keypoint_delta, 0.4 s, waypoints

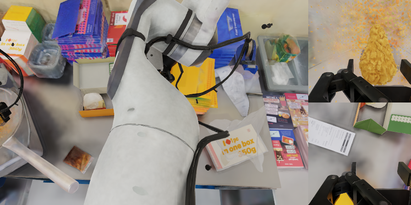R -5 576 354, -38 92 -4, -31 -8 95, 71. L -589 714 260, -13 94 -32, -91 1 40, 78. Camera 753, 1 91 41, 100 -1 0

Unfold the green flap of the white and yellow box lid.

R435520514568523543494500492 L500500500504500499495500503
